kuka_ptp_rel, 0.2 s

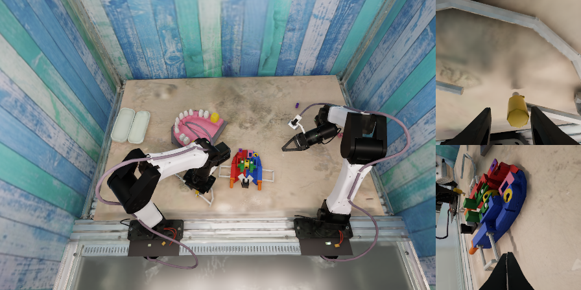R joints -6 116 73 -73 -56 -57, 295 -196 76, -16 86 -49, 49 -36 -79, 0. L joints -50 92 57 -69 -2 -21, 138 156 50, -14 22 -97, -47 -87 -13, 34. Camera -176 59 924, 50 1 -86, -1 -100 -2

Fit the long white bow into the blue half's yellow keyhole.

L: PTP_REL {A1 0.10, A2 0.22, A3 0.26, A4 -0.26, A5 0.10, A6 -0.22}
L: GRIP(32.4)
